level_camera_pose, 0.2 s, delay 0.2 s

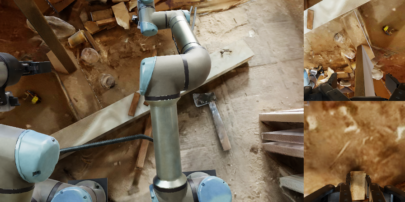R -7 1045 806, -4 97 22, -98 -8 16, 26. L -316 555 284, -4 87 49, -100 0 -8, 87. Camera 1067, 4 95 32, 100 -4 0
R498761451496597522402492516026 L421639321496587549400500492087

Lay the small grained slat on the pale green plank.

R501754445496598521402493516000
